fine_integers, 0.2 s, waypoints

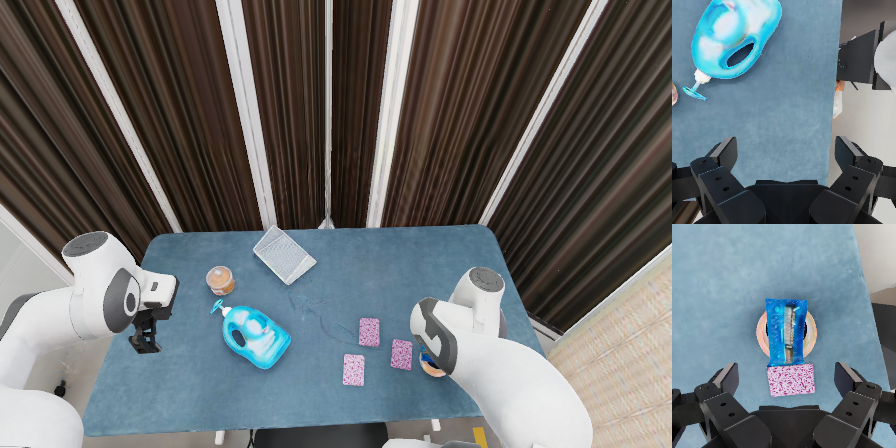R 328 -370 173, 2 1 -100, -94 33 -2, 85. L 317 355 328, -4 -1 -100, -100 -2 4, 85. Camera -42 -60 1115, 65 -1 -76, -4 -100 -1
32767,-36988,17328,-18069,25413,-49,8486,31669,35450,32831,22157,-21734,-340,8493

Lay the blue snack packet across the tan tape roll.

32505,-37493,17217,-18163,25605,109,8492,31640,35476,32835,22150,-21743,-358,8492
